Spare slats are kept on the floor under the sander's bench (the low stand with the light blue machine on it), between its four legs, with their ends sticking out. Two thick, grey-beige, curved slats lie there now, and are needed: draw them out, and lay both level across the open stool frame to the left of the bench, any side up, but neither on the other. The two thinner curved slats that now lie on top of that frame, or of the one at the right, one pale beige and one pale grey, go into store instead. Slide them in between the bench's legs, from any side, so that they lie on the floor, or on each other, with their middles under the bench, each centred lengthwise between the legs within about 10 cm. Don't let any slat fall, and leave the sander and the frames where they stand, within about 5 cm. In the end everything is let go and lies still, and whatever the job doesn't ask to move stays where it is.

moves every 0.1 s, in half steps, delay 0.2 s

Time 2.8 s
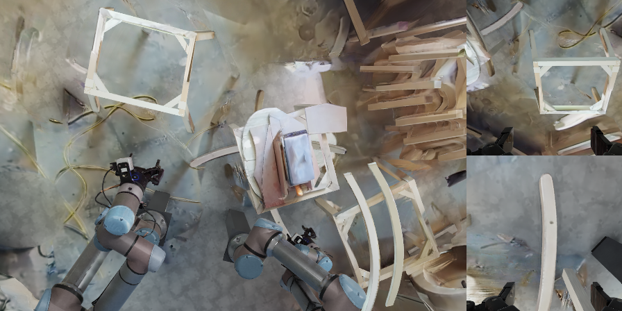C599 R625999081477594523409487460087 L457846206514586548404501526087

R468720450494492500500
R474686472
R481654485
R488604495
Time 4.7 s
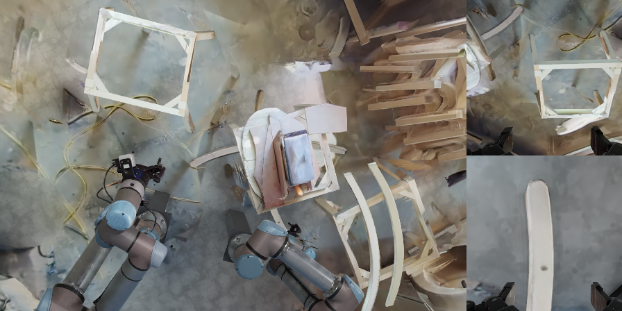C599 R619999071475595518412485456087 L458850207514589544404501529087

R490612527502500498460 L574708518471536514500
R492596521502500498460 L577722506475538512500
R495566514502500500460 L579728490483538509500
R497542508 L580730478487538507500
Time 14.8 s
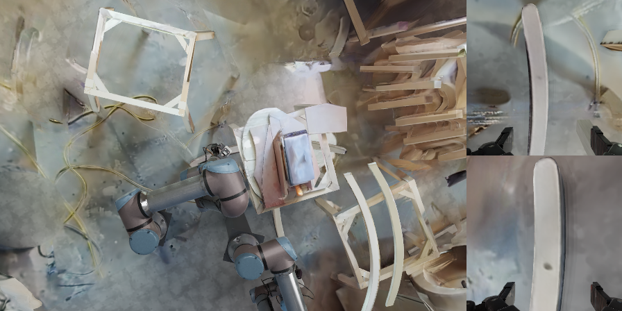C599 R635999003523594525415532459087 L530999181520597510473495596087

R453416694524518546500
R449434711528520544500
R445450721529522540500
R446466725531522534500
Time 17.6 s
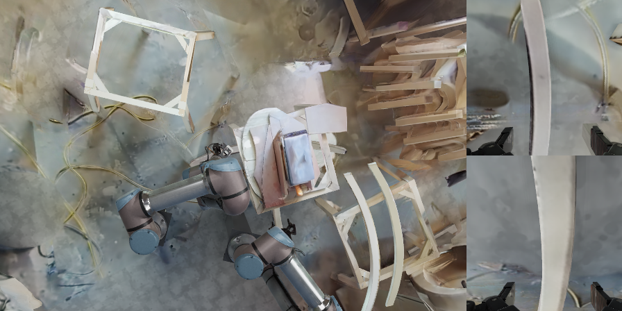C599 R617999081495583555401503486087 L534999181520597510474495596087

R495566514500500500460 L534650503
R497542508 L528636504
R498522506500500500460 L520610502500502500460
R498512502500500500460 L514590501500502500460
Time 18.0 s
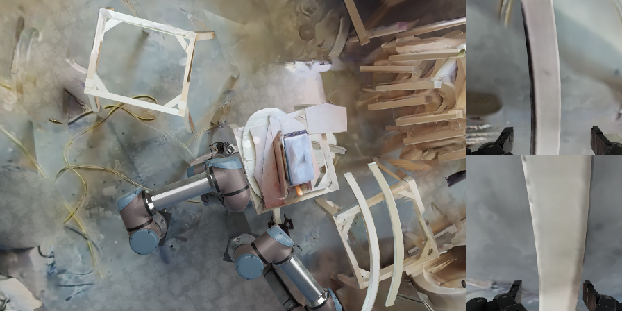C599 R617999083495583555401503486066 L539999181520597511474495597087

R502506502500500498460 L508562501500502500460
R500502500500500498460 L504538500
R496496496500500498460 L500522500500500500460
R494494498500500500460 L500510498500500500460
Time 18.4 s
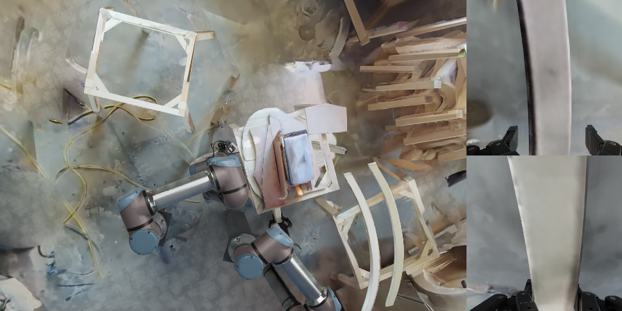C599 R616999084495583555401503486045 L541999181520597511475494597071

R498480496500500500460 L498506498500500500460
R498464496 L498502498500500500460
R501432484 L500502500500500500460
R504404472498500502490 L500500498500500500460
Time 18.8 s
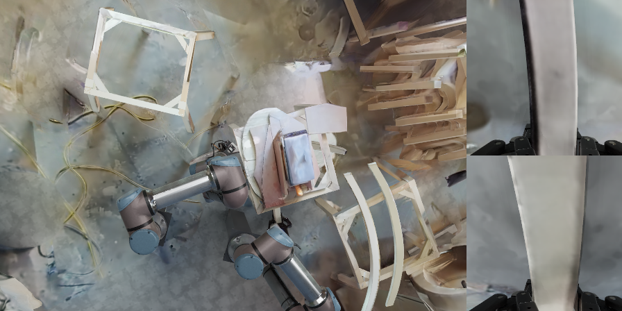C599 R616999084494583555401503486045 L541999181520597511475495597044

R507382439496500506490 L496482498498500504460
R511368409495500508490 L492464499498500506490
R516374374493500513490 L462448499497500508490
R518382350493500515490 L436434501497500510490
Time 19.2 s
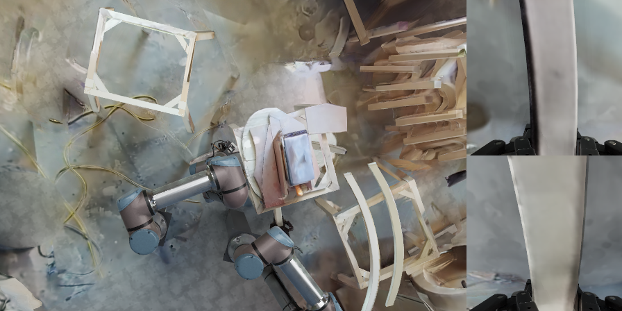C599 R616999080494584555401502486045 L541999181520597511475494597043

R521400332493500515490 L388444505497500508490
R522414320493500517490 L350456506496500504490
R525428309493500515490 L318472507
R524440303491500515490 L300482506496500500490
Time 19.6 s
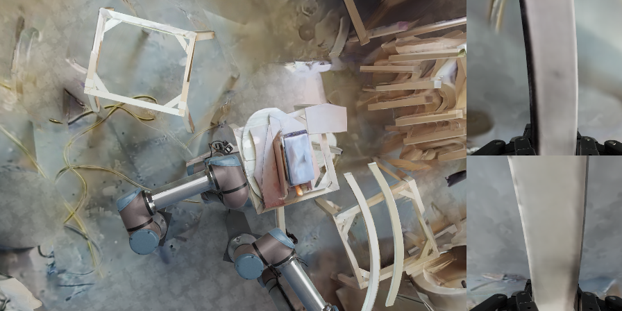C599 R619999064489584552401496485045 L533999181516598509475495597043

R525450305493500515490 L286492503494500500490
R525458309493500513490 L282496503494500498490
R521466338495500510490 L279498502494500498490
R517474366495500508490 L277500502494500496490
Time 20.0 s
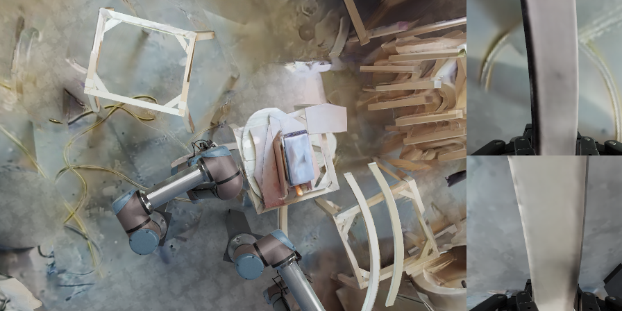C599 R622999041483585550402489486045 L511999182516598508475496597043

R511482409496500506490 L289504501
R506488443 L301510500
R503492468 L341520499498500496490
R501496482 L377530498500500494490
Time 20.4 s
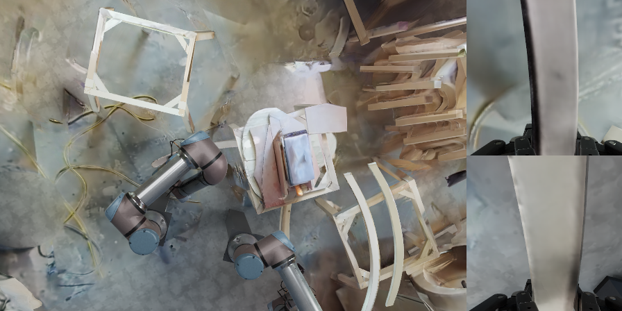C599 R624999025480585548402485486045 L487999183516598505475499597043

R501496490 L422526498500500494540
R500498494 L456520500502500496540
R500498496 L476510500502500498540
L488504501502500498540
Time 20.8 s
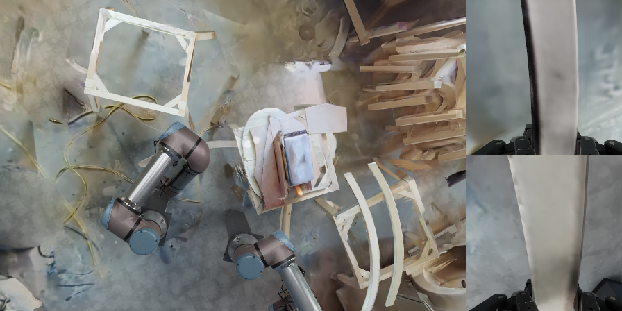C599 R624999022479585548402484486045 L468999183518598504475500597043

L494500500500500500540
L498500502500500500527
L500500500500500500512
L500500500500500500505
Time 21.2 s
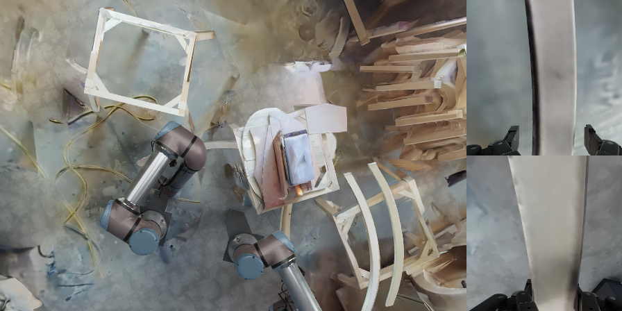C599 R624999021479585548402484486045 L466999182519598505476500597076

hold
hold
hold
hold
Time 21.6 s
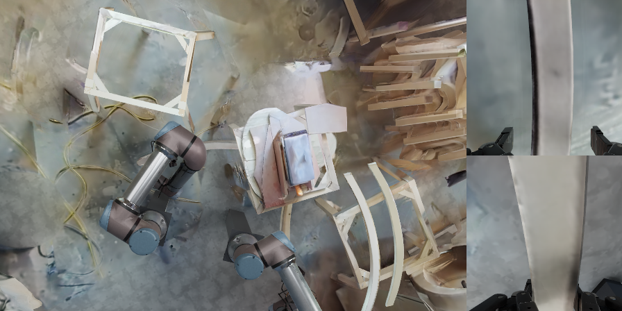C599 R624999021479585548402484486045 L466999183519598505476500597087

L502482502
L502466502
L506434506
L511408509
L530388524502508502500
L549378536504512502500
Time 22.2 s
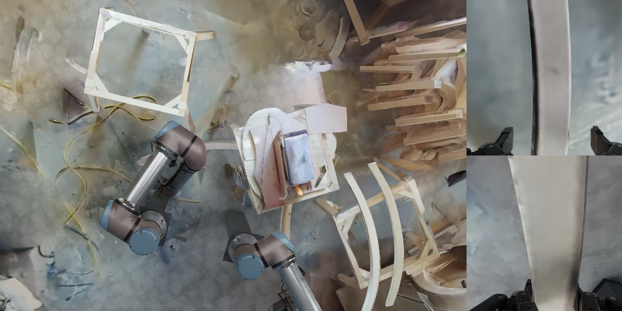C599 R624999021479585548402484486045 L466999183519598505475500597087

L584398551508520501500
L613422561510526499500
L648450542515530489500
L672470520518530478500
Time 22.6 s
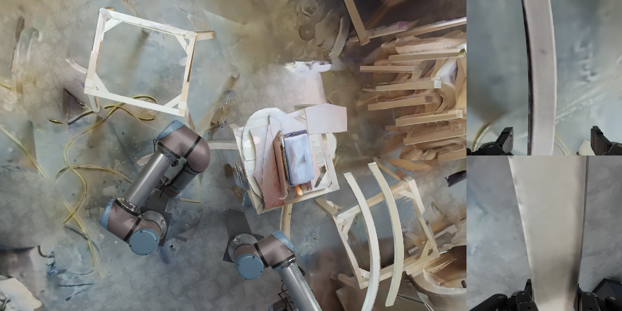C599 R624999021479585548402484486045 L470999186519598505478499598087

L695486501521530464500
L709496485522528450500
L706510486520526450500
L698520492516522453500
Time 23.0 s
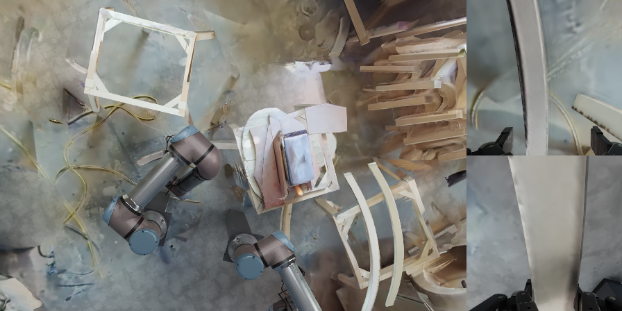C599 R624999021479585548402484486045 L488999191525596509490493599087

L664522497511516465500
L634524499508512477500
L590518499505506488500
L556512498502504494500
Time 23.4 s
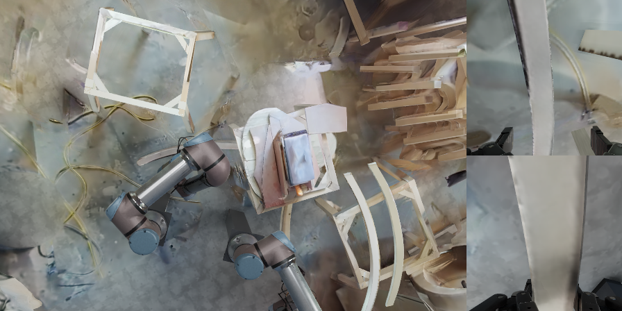C599 R624999021479585548402484486045 L514999190546588513499486599087

L530508498
L514504499
L506502498
L502502498
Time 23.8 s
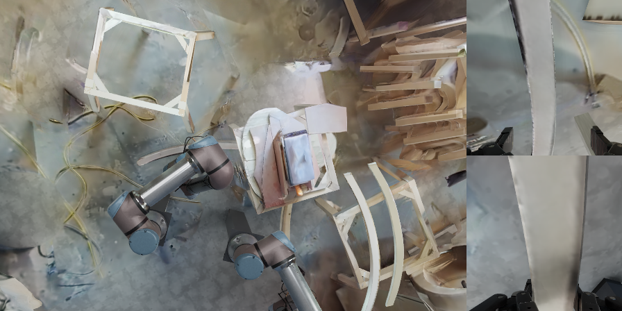C599 R624999021479585548402484486045 L523999190550586514500484599087

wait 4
L510514501
L520526502
L536558501
L548586502500498500500
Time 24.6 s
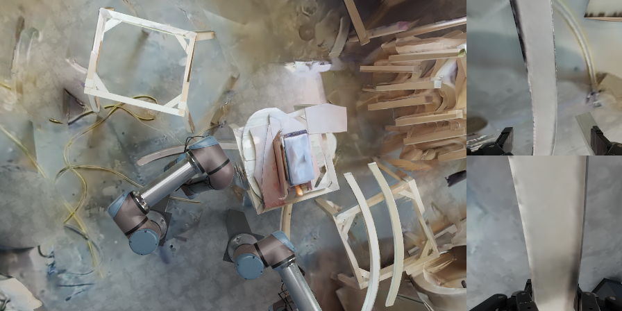C599 R624999021479585548402484486045 L524999190550586513500485599087

L548602502
L544608502
L532598501500498500460
L524584500500498500460
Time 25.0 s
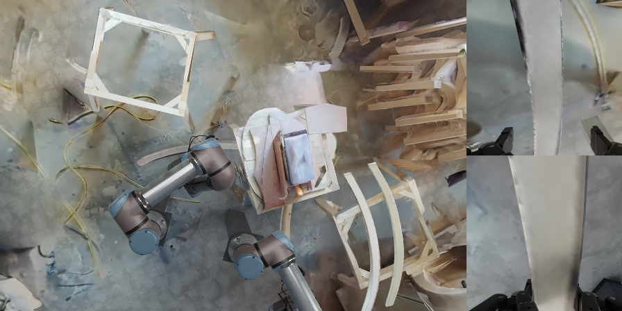C599 R624999021479585548402484486045 L529999190550586513500485599087

L514560501500498500460
L508538499
L504520500502500500460
L502510500502500500460
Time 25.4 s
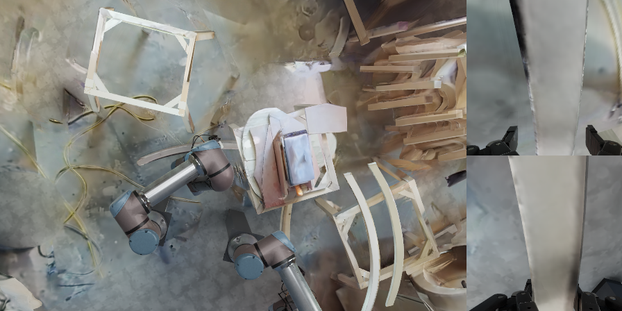C599 R624999021479585548402484486045 L532999190550586513499485599079

L500504500500500500460
L500502498500500500460
L498500498498500500460
L498498500498500502460
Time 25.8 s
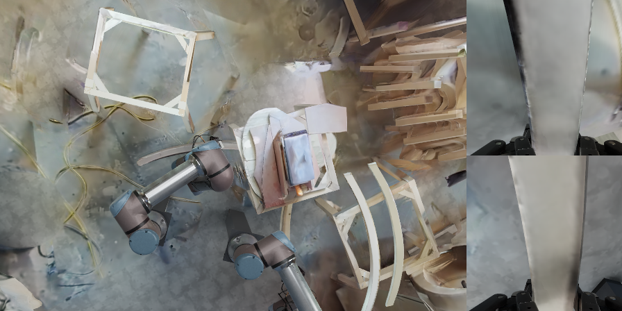C599 R624999021479585548402484486045 L533999191550585514499484599043

L494484498498500502460
L490468499
L470442498500502500490
L456416502
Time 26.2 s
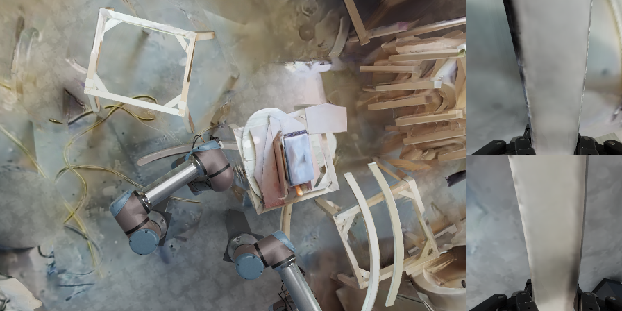C599 R624999021479585548402484486045 L533999191550585514499484599043

L414400501500504498490
L377390498
L344392500498504498490
L322394504
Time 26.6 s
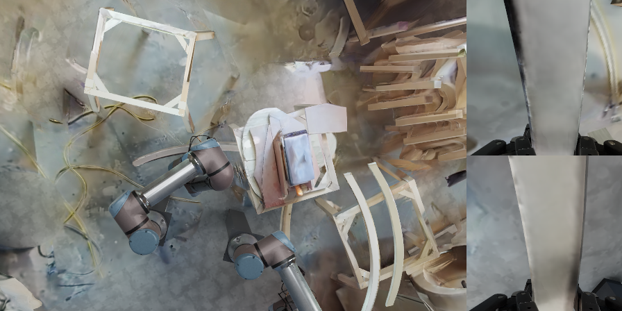C599 R624999021479585548402484486045 L527999190549586513500485599043

L308398511
L303400518498502498490
L299402524
L298402528496500498490
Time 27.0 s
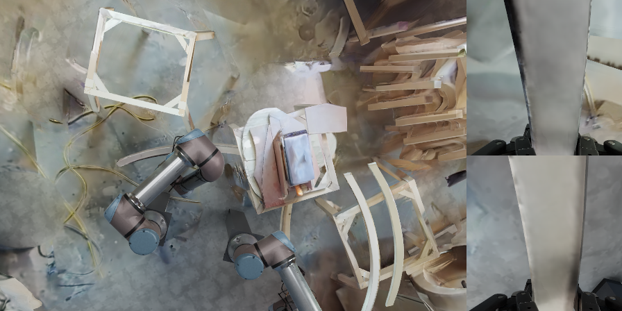C599 R624999021479585548402484486045 L506999190549586511502486599043

L295404524
L293404521
L293404515496496498490
L292406507
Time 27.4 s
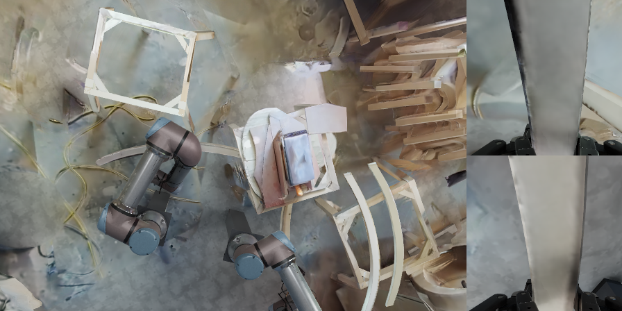C599 R624999021479585548402484486045 L485999193549586510502488599043

L302410502496496498490
L309414497
L341426495496496498490
L369438494
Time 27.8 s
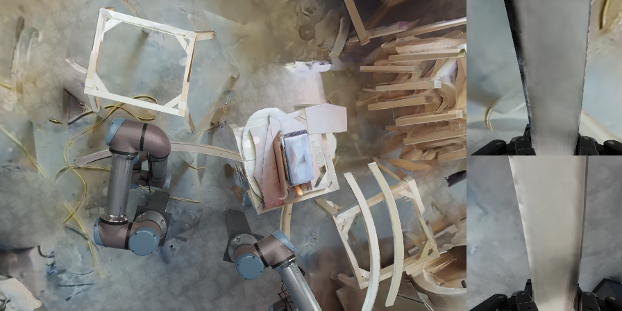C599 R624999021479585548402484486045 L457999195549587508501490599043

L411456495
L446472498
L470482498
L486490501
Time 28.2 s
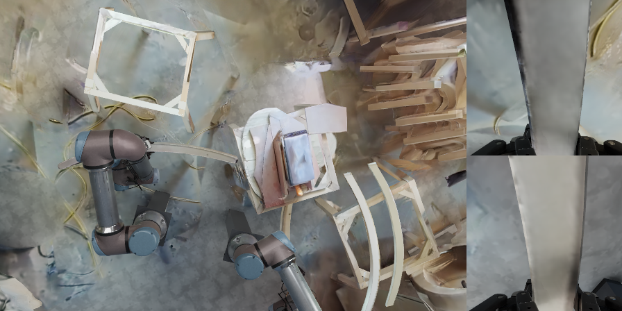C599 R624999021479585548402484486045 L441999194550586508500492600043

L492492501
L496494502
L498496502
hold
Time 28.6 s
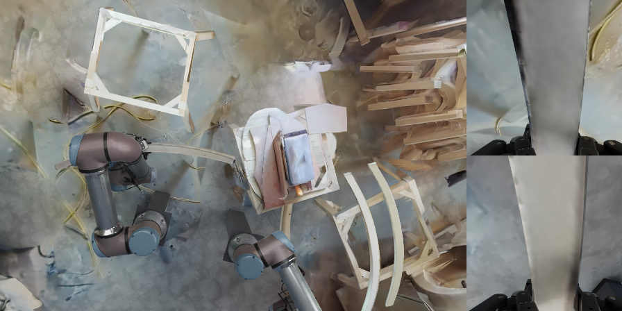C599 R624999021479585548402484486045 L438999194550586507499492600043

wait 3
R503486486 L488484497
R504474472 L477470494500496500490
R511440441 L451434488500492500490
R517412412 L428402484500486500490
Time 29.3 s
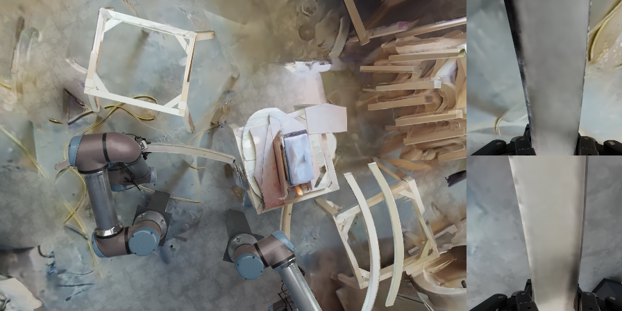C599 R624999021479585548402484486045 L438999194550586508499491600043

R526374394500504500490 L410362483500478500490
R533344381 L399330486500474500490
R539314391500508498490 L402306498500466500490
R546294402500510498490 L406290507500460500490
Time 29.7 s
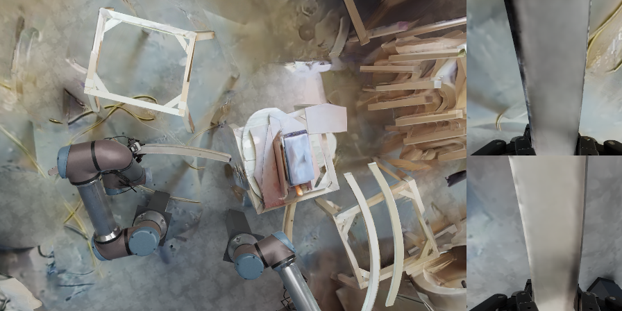C599 R626999013479585548402484486045 L430999193549586511494491599043

R553280436500512498490 L424282532500452500490
R557272463500514498490 L440280553500446500490
R558270501500516498490 L458292582498440500490
R561268529500514498490 L470306607498434500490
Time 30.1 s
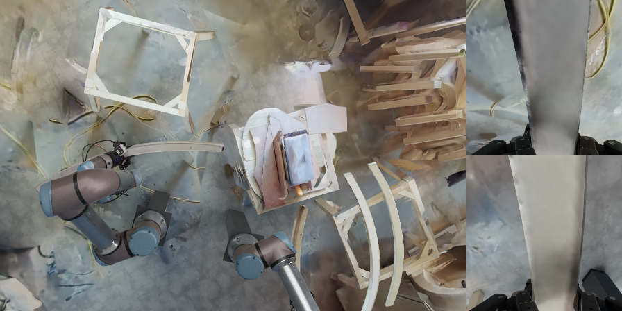C599 R631999001481585549402484490045 L419990194547586519478491597043

R557274562500514498490 L482334632500432500490
R553280586500512498490 L490358651500430500490
R547288611500512498490 L493386667500428500490
R542296627500510498490 L496408677500428500490
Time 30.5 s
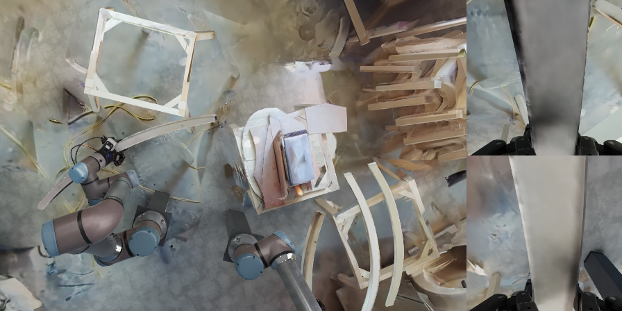C599 R637981002485585550401485495045 L415969204541587528457492590043

R534308644500508498490 L499428685500426498490
R527316656500506498490 L499442691502426498490
R518328671 L501454693502426498490
R510336680 L503464690502426498490
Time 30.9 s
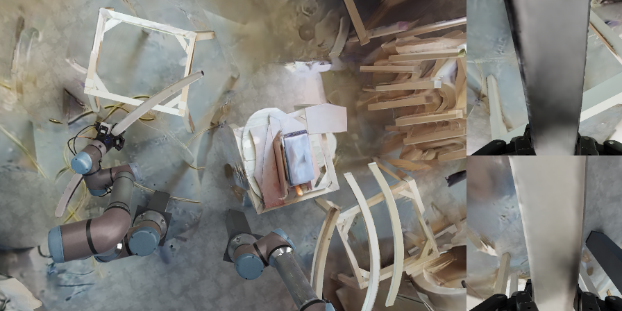C599 R644953017488585550401486500045 L414956226530587540429492570043

R501348691 L507472686500428500490
R494356697 L508474680500428500490
R485374694 L512478672500428498490
R479388686500500498490 L515480663500426498490
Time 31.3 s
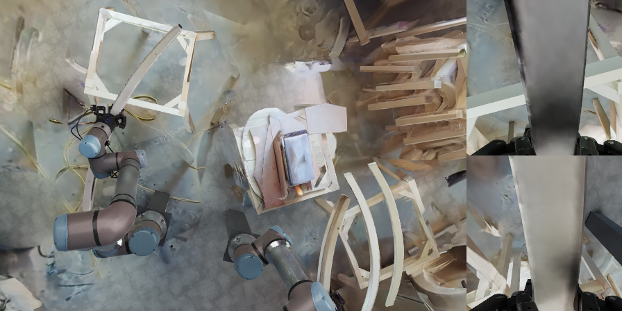C599 R645933038489586551401486501045 L414951249517587547411492546043

R478414656 L518482653500426498490
R480434628 L521484643502426498490
R485458585 L525500634502428498490
R490474553 L526514626502428498490
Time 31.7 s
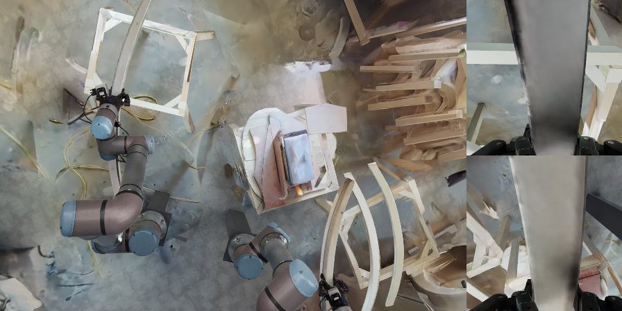C599 R644919060489586550401487501045 L415948268502587550402493517043

R494486529 L525552616502436498490
R497492514 L523586607500442498490
R499496508 L515624589500454498490
R500498504 L510652575500464500490
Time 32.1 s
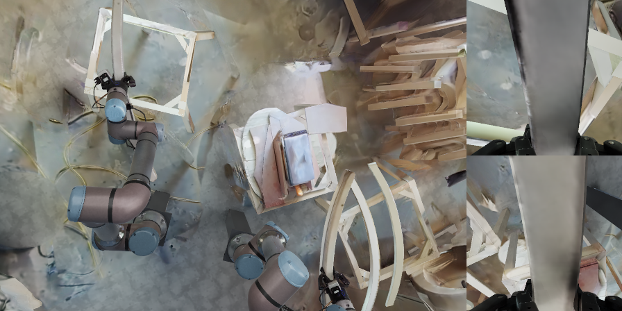C599 R642915068489586550401487501045 L418950283489587549401494487043

L504650556500476500490
L502640544502484500490
L500612530502490500490
L500590522
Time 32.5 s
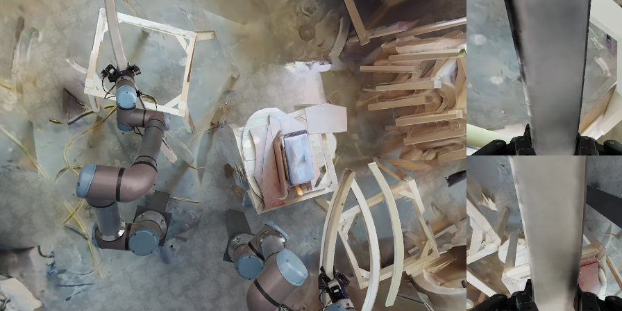C599 R642915069489586550401487501045 L419964292482587546404495472043

L499560514
L499536510
L500520506
L500510504
